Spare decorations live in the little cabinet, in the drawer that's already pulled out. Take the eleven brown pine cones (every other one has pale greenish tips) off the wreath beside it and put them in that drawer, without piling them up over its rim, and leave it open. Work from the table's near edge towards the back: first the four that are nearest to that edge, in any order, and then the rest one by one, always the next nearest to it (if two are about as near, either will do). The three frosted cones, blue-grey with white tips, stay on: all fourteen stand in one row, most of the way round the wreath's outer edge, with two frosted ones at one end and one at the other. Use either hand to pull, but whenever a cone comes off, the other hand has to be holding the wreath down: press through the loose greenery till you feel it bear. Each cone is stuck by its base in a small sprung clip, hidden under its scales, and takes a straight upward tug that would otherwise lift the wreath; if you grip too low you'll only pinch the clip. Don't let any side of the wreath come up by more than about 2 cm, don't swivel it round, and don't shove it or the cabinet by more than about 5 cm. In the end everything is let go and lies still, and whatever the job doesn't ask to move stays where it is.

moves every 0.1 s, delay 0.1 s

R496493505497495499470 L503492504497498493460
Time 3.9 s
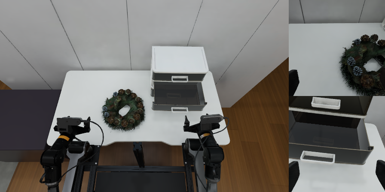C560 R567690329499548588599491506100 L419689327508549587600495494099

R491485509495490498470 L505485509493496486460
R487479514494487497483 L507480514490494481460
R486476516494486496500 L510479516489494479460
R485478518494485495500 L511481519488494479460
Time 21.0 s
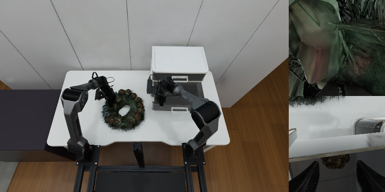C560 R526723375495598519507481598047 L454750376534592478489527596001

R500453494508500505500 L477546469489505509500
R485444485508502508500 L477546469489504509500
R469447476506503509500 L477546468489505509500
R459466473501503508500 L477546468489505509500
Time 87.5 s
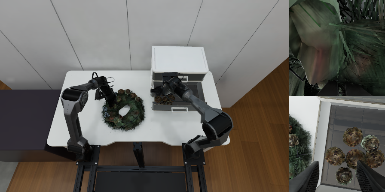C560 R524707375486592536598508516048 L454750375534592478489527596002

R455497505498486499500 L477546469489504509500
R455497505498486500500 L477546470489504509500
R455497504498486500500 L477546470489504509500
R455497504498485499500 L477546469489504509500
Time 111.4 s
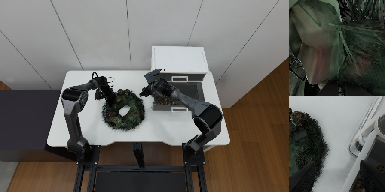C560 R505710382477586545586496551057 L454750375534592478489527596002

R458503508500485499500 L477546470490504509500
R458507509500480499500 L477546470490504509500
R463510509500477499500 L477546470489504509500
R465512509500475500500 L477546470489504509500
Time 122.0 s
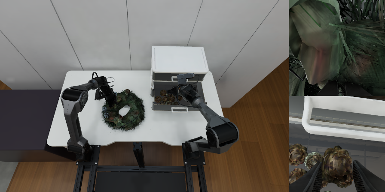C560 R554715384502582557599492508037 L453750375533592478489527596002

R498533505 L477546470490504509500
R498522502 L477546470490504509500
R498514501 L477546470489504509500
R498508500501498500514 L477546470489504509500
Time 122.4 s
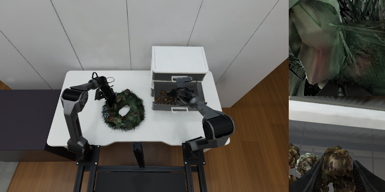C560 R555722385502581558599492507037 L453750375533592478489527596002

R497505499500498500511 L477546470490504509500
R498505499500499500509 L477546470490504509500
R498505498 L477546470489504509500
R497504498 L477546470489504509500
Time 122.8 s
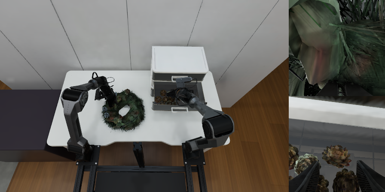C560 R555723385502581559599492507047 L453750375533592478489527596002

R497504498 L477546470490504509500
R497496495 L477546470490504509500
R498486493 L477546470489504509500
R492465486 L477546470489504509500
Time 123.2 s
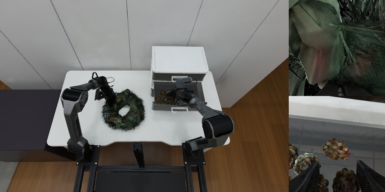C560 R554722384502581558599492509047 L453750375533592478489527596002

R487446480500499500500 L477546470490504509500
R474455486499496500500 L478546470490504509500
R464474493498494499500 L477546470489504509500
R459490499497492499500 L477546470489504509500
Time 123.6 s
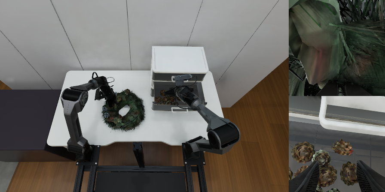C560 R547709380500581558599491513047 L453750375533592478489527596002

R457496502496493499500 L477546470490504509500
R458498503497494498500 L477546470490504509500
R457498503497494498500 L478546470490504509500
R458498504497494498500 L478546470489504509500
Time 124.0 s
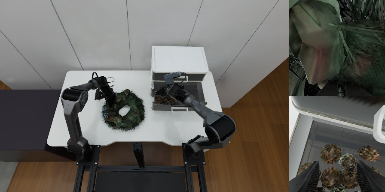C560 R532709381496583555597491522047 L453750375533592478489527596002

R458497505498494498500 L477546470489504509500
R458497504498494498500 L477546470490504509500
R457498504498494498500 L477546470490504509500
R457498504497494498500 L477546470489504509500
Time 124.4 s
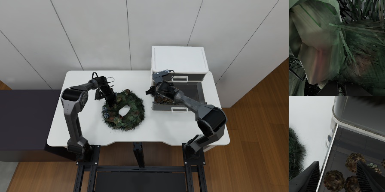C560 R518709383493585553595489530047 L453750375533592478489527596002

R457498504497494498500 L477546470489504509500
R457501504496492498500 L478546470490504509500
R457504504496490498500 L477546470490504509500
R458506504495488497500 L477546470490504509500
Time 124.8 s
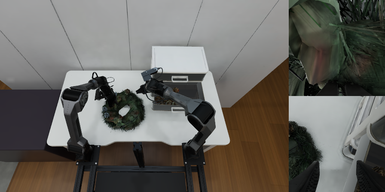C560 R503710386490586549592488538047 L453750375533592478489527596002

R460511505494484496500 L478546470489504509500
R463516506493481496500 L477546470489504509500
R465521507492478496500 L477546470490504509500
R466523508492477495500 L477546470490504509500
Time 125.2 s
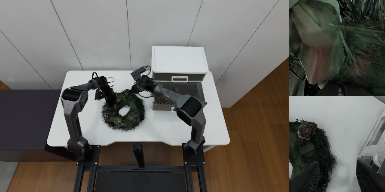C560 R490716388485590541582488557047 L453750375533592478489527596002

R478514506494484497500 L477546470489504509500
R481512506494486497500 L478546470489504509500
R482511506495487498500 L477546470490504509500
R481511506495486497500 L477546470490504509500
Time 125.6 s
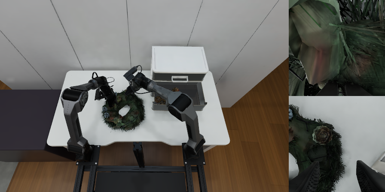C560 R483722391482593532569489571047 L453750375533592478489527596002

R488507502496490498500 L477546470489504509500
R490505502496492499500 L477546470489504509500
R491503502497493499500 L477546470490504509500
R491503503497493499500 L478546470490504509500
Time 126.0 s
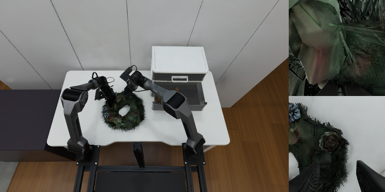C560 R478726392481595526561490579047 L453750375533592478489527596002

R492503501497494499500 L478546470489504509500
R493502501497494500500 L477546470489504509500
R493501501497495500500 L477546470490504509500
R493501502497495500500 L477546470490504509500
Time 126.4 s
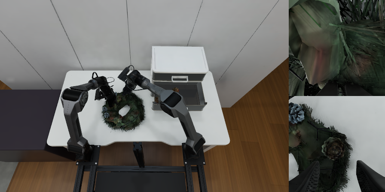C560 R476729393481595523556492583047 L453750375533592478489527596002

R493501501497495499500 L478546470490504509500
R496499500498496500500 L477546470489504509500
R498497499 L477546470489504509500
R499496499 L477546470490504509500
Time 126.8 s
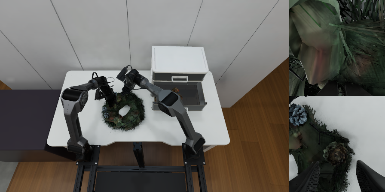C560 R474730394481596520552492585047 L453750375533592478489527596002

R499495499 L477546470490504509500
R500495499 L478546470490504509500
R500495499 L477546470489504509500
R500496499 L477546470489504509500
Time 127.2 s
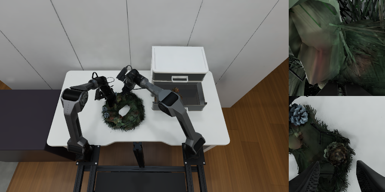C560 R474730394480596520552493585047 L453750375533592478489527596002

R500496500 L478546470490504509500
R500496500 L477546470490504509500
R500497500 L477546470490504509500
L477546470489504509500
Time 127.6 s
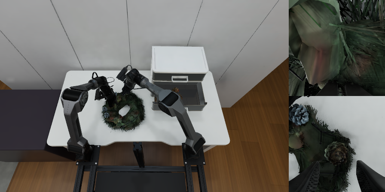C560 R474730393480596519552494585047 L453750375533592478489527596002

R500498500 L477546470489504509500
L478546470490504509500
L478546470490504509500
L477546470490504509500
L477546470489504509500
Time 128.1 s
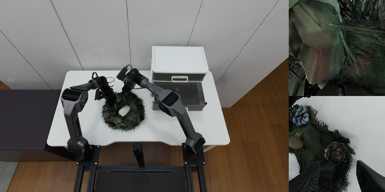C560 R474729394480596520552493585047 L453750375533592478489527596002

L478546470490504509500
R497514503 L477546470490504509500
R495524506 L477546470489504509500
R494526507 L477546470489504509500
R494526507 L477546470490504509500
R494522506 L478546470490504509500
R495515506 L477546470489504509500
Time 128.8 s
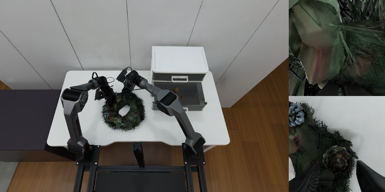C560 R473737395481596519552494585047 L453750375533592478489527596002

R496510505 L477546470489504509500
R497506504501500501460 L477546470490504509500
R497504503501500501460 L477546470490504509500
R497503503501500500467 L478546470490504509500
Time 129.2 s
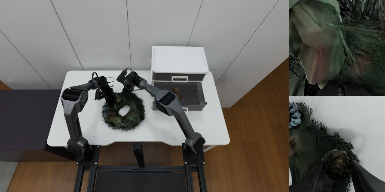C560 R473738395481596519552494585033 L453750375533592478489527596002

R497504503501500500468 L478546470490504509500
R498504502501500500468 L477546470489504509500
R498489501 L477546470489504509500
R498475501 L477546470490504509500
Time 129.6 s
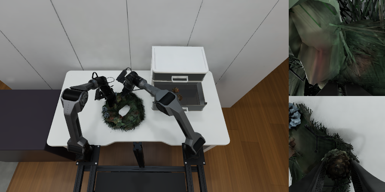C560 R473738395481596519552494585033 L453750375533592478489527596002

R498477501 L478546470490504509500
R498480502 L477546470490504509500
R497485503502501502490 L477546470489504509500
R499490501 L477546470489504509500
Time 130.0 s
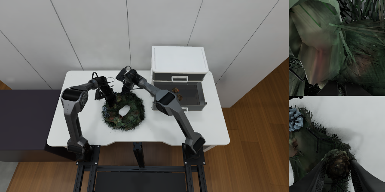C560 R472734396480596519552494585033 L453750375533592478489527596002

R501493499 L478546470490504509500
R501494499 L478546470490504509500
R501495499 L477546470490504509500
R501497499 L477546470489504509500
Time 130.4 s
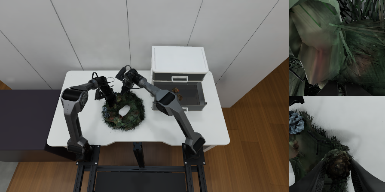C560 R472733396480596520552493585033 L453750375533592478489527596002

R501499499 L477546470489504509500
L478546470490504509500
L478546470490504509500
L477546470490504509500
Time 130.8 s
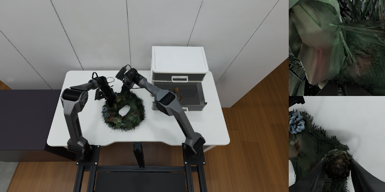C560 R472732396480596519553494585033 L453750375533592478489527596002

L477546470490504509500
R500486500502500502490 L480540473491504508500
R500470500504499504490 L482535476492503507500
R500464500505499505490 L484532478492503506500
R501461500506500506490 L486529481493503505500
R502462499506500506490 L487525483494503505500
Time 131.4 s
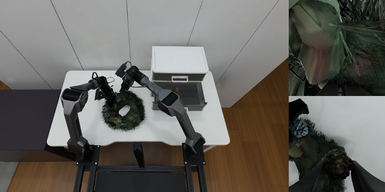C560 R472721397475594525553492584033 L453750375533592478489527596002

R502461499506500506490 L489522485495502504500
R500470500505500505490 L489523485494502504500
R509473498505503505490 L491520487495502503500
R519475495505505506490 L492515490496501503500
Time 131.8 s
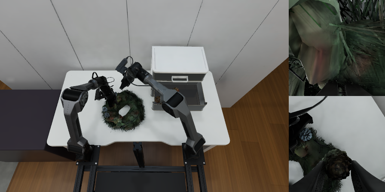C560 R473709396470591530554490584033 L453750375533592478489527596002

R525473494506507507490 L494512492497501502500
R531480493504509506490 L495510493497501501500
R537490493502511504490 L496507496498500501500
R540499492500512502490 L497504497499500500500
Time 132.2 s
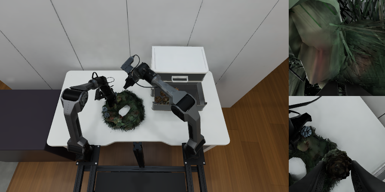C560 R483701391468588536562491578033 L453750375534592478489527596002

R541502492499512501490 L498502499
R542502492499512502490 L499499501500500499500
R541501492500512502490 L500497502
R541501491500512502490 L500496502
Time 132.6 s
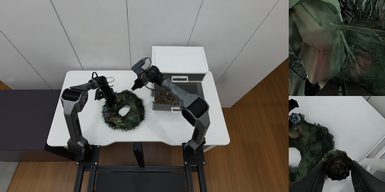C560 R497701387472588538572493569033 L454749375534591477489528596002

R541501491499512501490 L499494501
R541501491499512501490 L499493501
R541502490499512501490 L499491500
R542503490499512501490 L499488501
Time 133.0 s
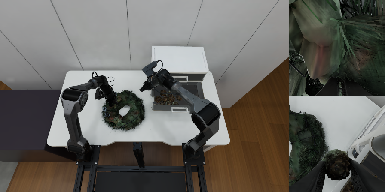C560 R511700383477589539581495559033 L454748375534591477490528595002

R542503490499512501490 L498486501
R542502490499512502490 L498481501
R542502490499512501490 L498478501
R541502489498512501490 L498476501
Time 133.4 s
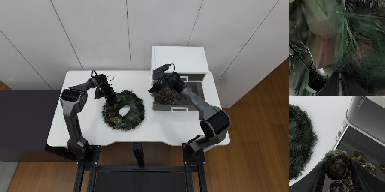C560 R525700379482589541588497547033 L454744375535591476489529595002

R541503488498512501490 L497474501505500499500
R542504486497512501490 L497473501508501498500
R541505485496512502490 L497473500510501497500
R541505485496512502490 L494470497513503497540
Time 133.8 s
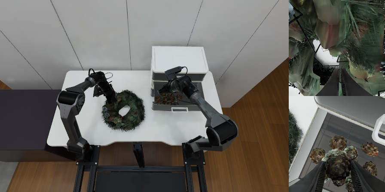C560 R539699375487589543594498534033 L454736376537591481490524597002

R541505485496511502490 L492466496515504497540
R540505485496510501490 L491464496517504497540
R540508484495511501490 L490470496517507499534
R540510484494511501490 L490476495516509501521
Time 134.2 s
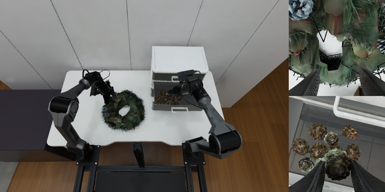C560 R553699371491590542598501520033 L453725373539592492496510599063

R539512484493511501490 L489481496515510502507
R527524488486507500490 L484479493517512504500
R516536491480503500490 L481476489519515505500
R506547494477500500490 L481474489520515506500
